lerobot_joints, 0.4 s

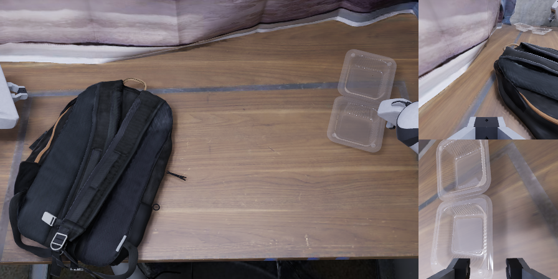R joints -67 43 44 -121 -2 162 36, 579 -456 91, 35 31 -88, -31 -85 -43, 33. L joints 56 72 -45 -68 -14 120 153, 714 478 95, 33 -75 -57, -91 -41 0, 0. Camera 15 27 1136, 47 -2 -88, -3 -100 0
{"right_j1.pos": -67.4, "right_j2.pos": 42.6, "right_j3.pos": 43.8, "right_j4.pos": -120.7, "right_j5.pos": -2.0, "right_j6.pos": 161.7, "right_j7.pos": 35.6, "right_grip.pos": 42, "left_j1.pos": 56.0, "left_j2.pos": 72.1, "left_j3.pos": -44.8, "left_j4.pos": -67.9, "left_j5.pos": -13.6, "left_j6.pos": 120.2, "left_j7.pos": 153.2, "left_grip.pos": 0}

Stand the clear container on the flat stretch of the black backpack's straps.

{"right_j1.pos": -62.1, "right_j2.pos": 46.9, "right_j3.pos": 40.1, "right_j4.pos": -117.9, "right_j5.pos": -2.5, "right_j6.pos": 164.6, "right_j7.pos": 36.0, "right_grip.pos": 44, "left_j1.pos": 56.0, "left_j2.pos": 72.1, "left_j3.pos": -44.8, "left_j4.pos": -67.9, "left_j5.pos": -13.7, "left_j6.pos": 120.2, "left_j7.pos": 153.3, "left_grip.pos": 0}
